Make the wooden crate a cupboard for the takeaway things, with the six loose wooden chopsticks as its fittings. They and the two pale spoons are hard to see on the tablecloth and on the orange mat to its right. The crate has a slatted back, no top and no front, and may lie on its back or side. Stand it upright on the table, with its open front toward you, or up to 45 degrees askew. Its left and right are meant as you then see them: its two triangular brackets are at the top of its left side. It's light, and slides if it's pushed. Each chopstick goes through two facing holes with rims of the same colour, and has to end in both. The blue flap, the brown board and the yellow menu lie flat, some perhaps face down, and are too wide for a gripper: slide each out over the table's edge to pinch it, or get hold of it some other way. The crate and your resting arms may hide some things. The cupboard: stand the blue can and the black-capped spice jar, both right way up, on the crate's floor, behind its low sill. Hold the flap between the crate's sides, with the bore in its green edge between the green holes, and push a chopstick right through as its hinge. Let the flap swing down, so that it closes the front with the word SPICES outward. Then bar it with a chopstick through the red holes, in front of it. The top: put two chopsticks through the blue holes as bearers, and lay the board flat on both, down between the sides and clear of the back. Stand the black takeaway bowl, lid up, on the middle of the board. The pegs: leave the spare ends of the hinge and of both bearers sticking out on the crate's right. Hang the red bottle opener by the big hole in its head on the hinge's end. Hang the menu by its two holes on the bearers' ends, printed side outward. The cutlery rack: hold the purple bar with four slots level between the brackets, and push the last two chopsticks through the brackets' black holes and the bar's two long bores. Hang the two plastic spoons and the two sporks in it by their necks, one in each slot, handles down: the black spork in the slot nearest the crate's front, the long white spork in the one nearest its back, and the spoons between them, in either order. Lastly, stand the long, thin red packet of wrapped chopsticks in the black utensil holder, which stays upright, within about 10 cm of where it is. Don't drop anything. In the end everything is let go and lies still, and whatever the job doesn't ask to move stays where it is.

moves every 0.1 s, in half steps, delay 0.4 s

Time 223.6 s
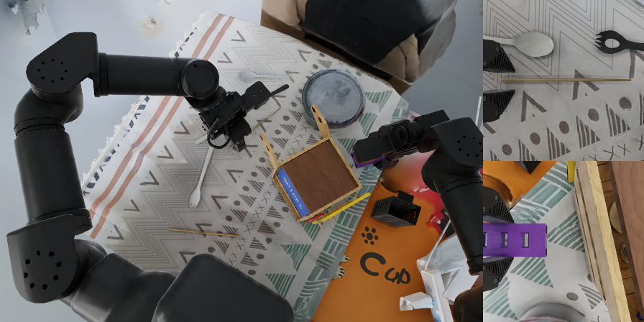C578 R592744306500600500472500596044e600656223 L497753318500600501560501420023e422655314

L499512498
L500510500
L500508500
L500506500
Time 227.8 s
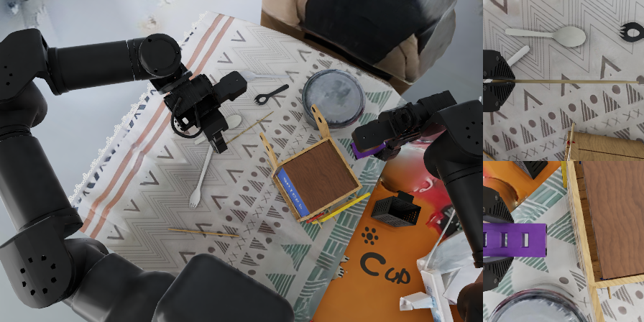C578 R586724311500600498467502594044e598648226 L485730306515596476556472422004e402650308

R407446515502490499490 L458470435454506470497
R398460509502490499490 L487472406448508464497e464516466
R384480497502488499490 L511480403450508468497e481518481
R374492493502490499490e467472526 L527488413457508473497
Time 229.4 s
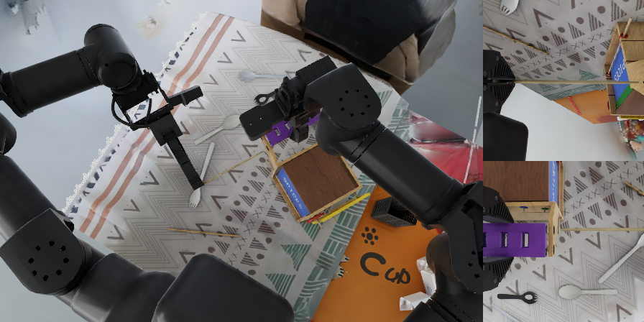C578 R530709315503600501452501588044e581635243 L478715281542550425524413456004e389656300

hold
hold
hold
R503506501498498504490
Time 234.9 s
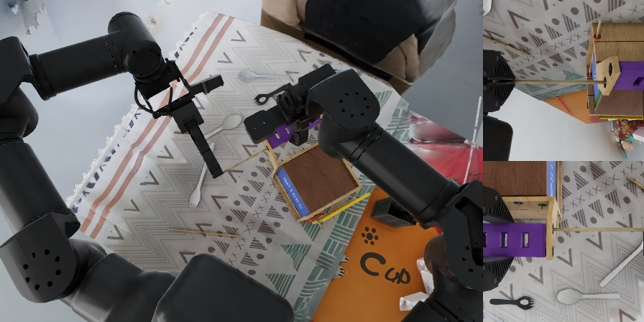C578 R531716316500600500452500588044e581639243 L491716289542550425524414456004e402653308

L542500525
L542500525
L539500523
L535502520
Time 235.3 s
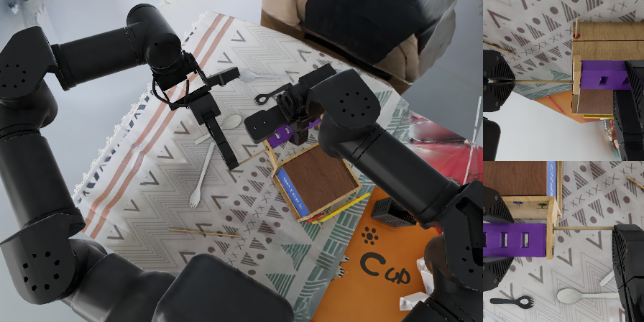C578 R531716316500600500452500588044e581639243 L500716294542550425524413456004e412652312

L523502514
L514502507
L504502502e508488502
Le506488501
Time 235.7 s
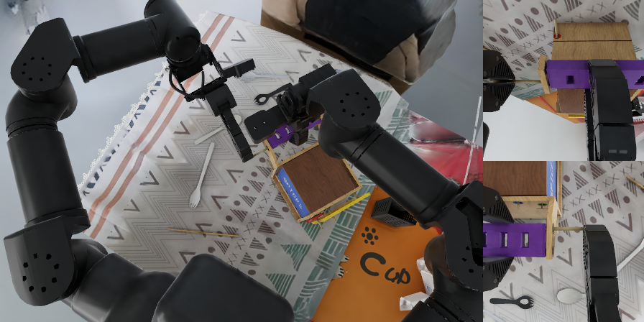C578 R531716316500600500452500588044e581639243 L509715299543550425524414456004e420651314

hold
hold
hold
hold
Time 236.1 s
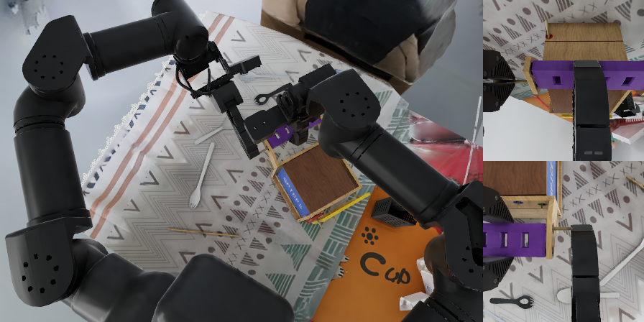C578 R531716316500600500452500588044e581639243 L510715300543550425524413456004e424650315

R499502498 L506500501
R499502498499498498490 L509500503
L507500503
hold
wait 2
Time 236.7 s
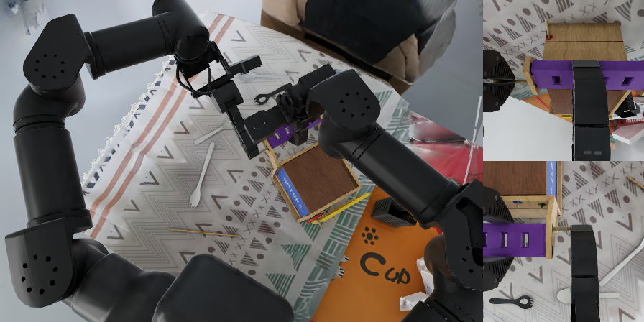C578 R531717315500600500452500587044e581639243 L511715300543550425524413456004e424650315

L504500502
L505500504497500499497
L507500503
L507502503
L509502503
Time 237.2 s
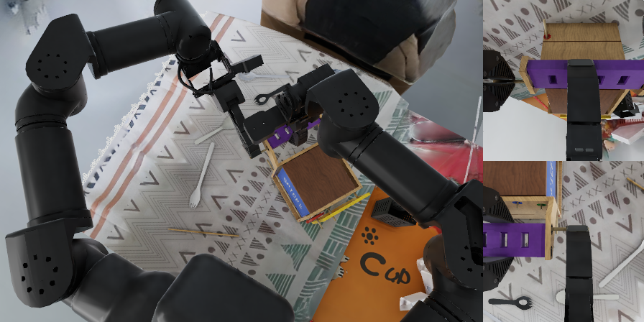C578 R531717315500600499451501587044e581639243 L512715300543550425524414456004e426650315

L510502505e518486502
L510500505e520484501
L510502508
L506500506
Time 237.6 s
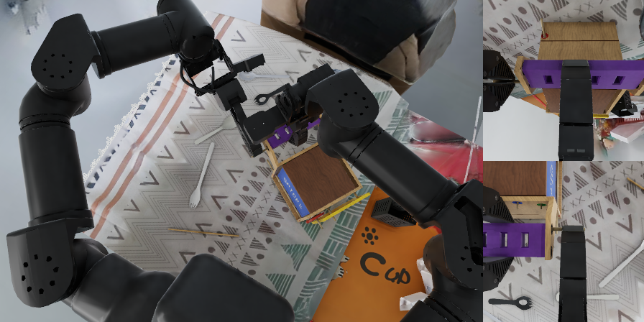C578 R531717315500600499451501587044e581639244 L513715301543549424524413457004e428649316

hold
hold
hold
L501500502500500500514
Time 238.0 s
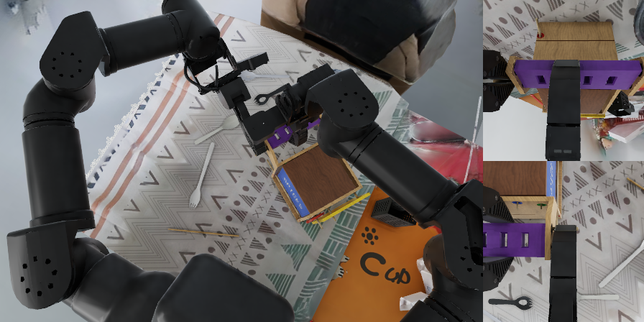C578 R531717315500600499451501587044e581639244 L515716302543549424524413457004e430648316

hold
L500500500500500500513
L500500500500500500506
hold
hold
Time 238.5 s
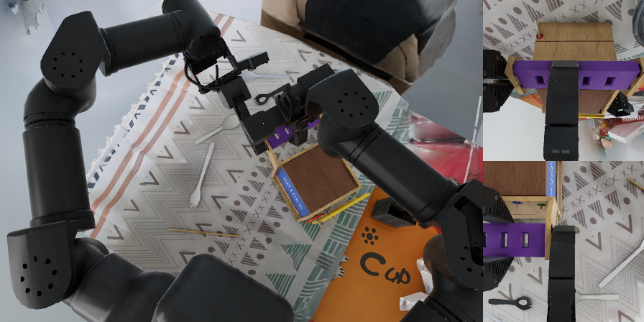C578 R531717315500600499451501587044e581639244 L515716302543549424524413457012e431648316

L488490510e497482499
L475482521e492476498
L467482519
L463484510
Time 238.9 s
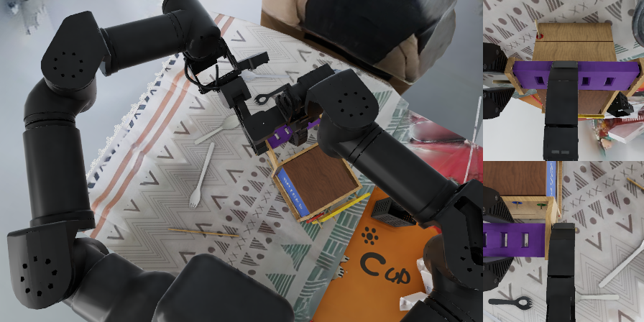C578 R531717315500600499451501587044e581639244 L515716302543549424524413457017e430647316

L472490504
L482492502
L492496498
L496498498
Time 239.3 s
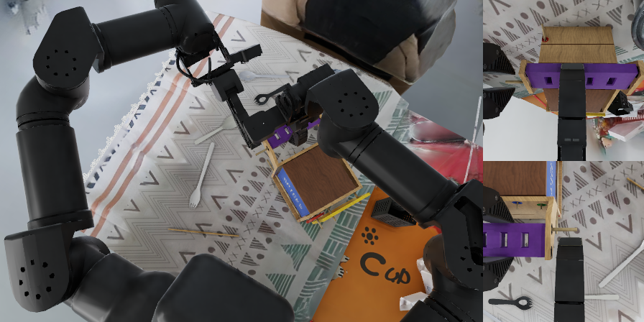C578 R531717315500600499451501587044e581639244 L509712306543549424524413457017e428644315

hold
hold
hold
L494496499502506496500
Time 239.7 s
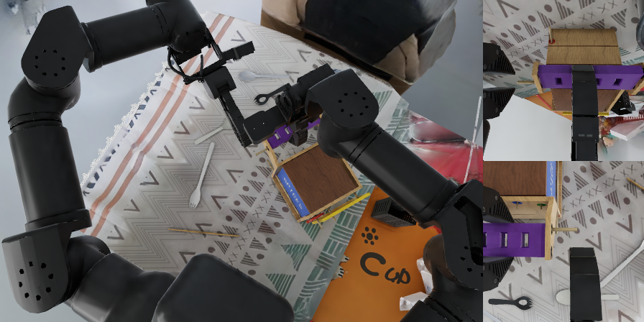C578 R531717315500600499451501587044e581639244 L507712306543549424524413457017e425644315

L488494500505512492500
L477488501510524482500
L466486498513534475500
L455480496516542470500
L450478497519548466500
L448478498518552465500
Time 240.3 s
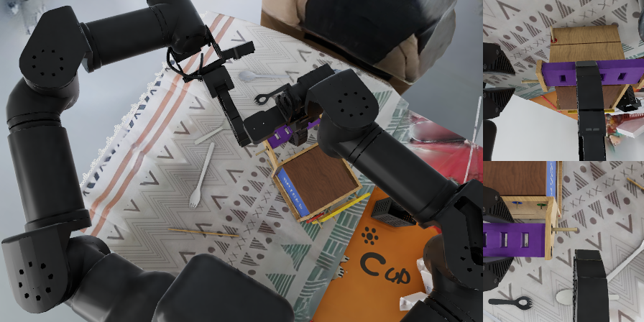C578 R531717315500600499451501587044e581639244 L504711306538550422514414452017e424643315

L447480496518552465500
L446482494518552465500
L450484492518550465500
L452492486518552465500
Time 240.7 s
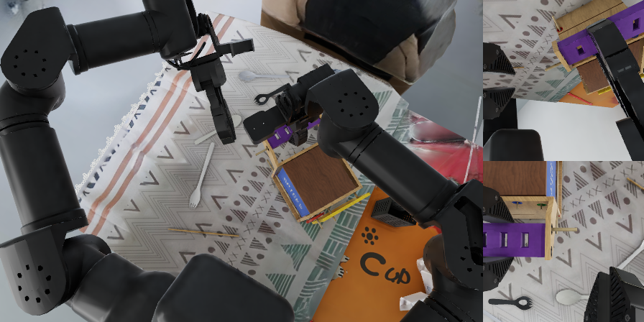C578 R531717315500600499451501587044e581639244 L493706306523553418476422443017e418641313

L452494481516552466500
L454500473517554467500
L456504469517554467500
L459508462515554469500
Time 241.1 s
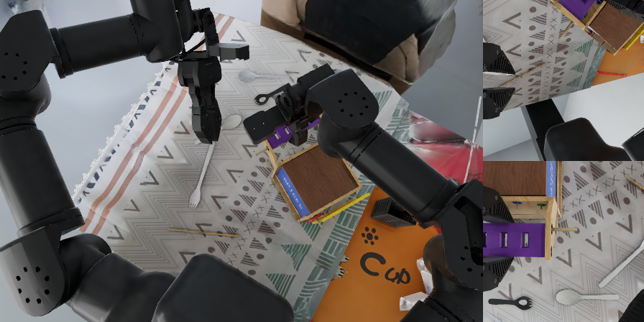C578 R531717315500600499451501587044e581639244 L482704305506560420437441450017e412642312

L458514458515554469500
L460520450515556469500
L461526444515558469500
L464528440515558471500
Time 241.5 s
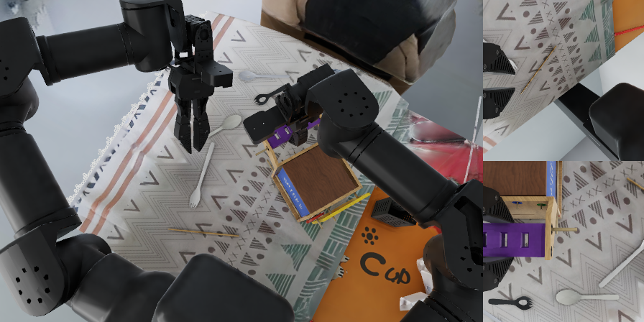C578 R531717315500600499451501587044e581639244 L473705299492570429410464474017e405643309

L464530437515556471500
L469532437515558471500
L471532437515558471500
L487534439513558472500
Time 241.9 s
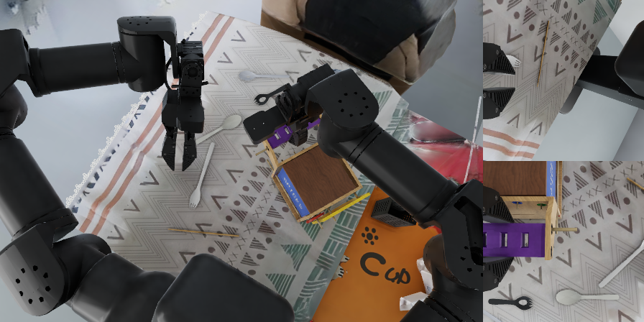C578 R531717315500600499451501587044e581639244 L465711289482581444402486511017e400645307

L501536442513558475500
L522538445514560477500
L536542446511562476500
L556546450510564479505
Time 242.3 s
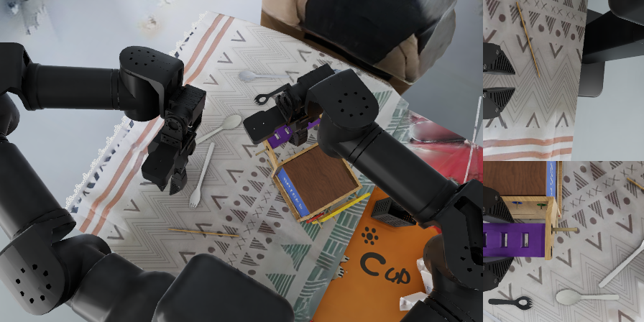C578 R531717315500600499451501587044e581639244 L460718277481591463413502549017e399647306

L569548453511562481505
L584550453510562479500
L591552453509562480500
L593554456510562482500
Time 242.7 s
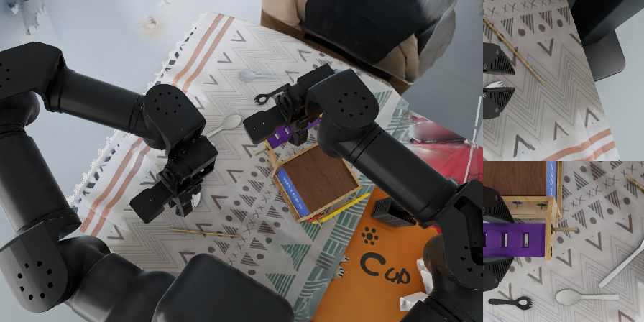C578 R531717315500600499451501587044e581639244 L467727268484597480443507582018e412648311

L594554458511560481500e638554485
L571554466507544486500e598558479
L548552471503530491500
L523544485502516496500
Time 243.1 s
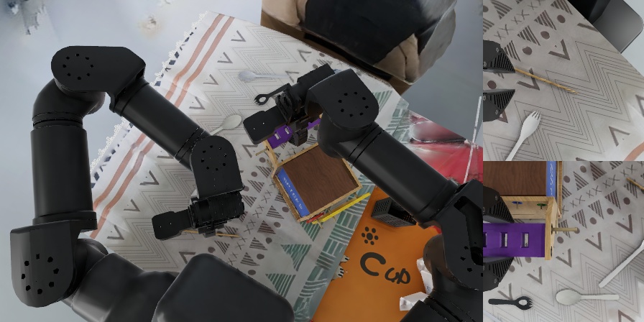C578 R531717315500600499451501587044e581639244 L486738260493600494486505599021e439652315

L505538492
L499526498
L498518497
L501508497
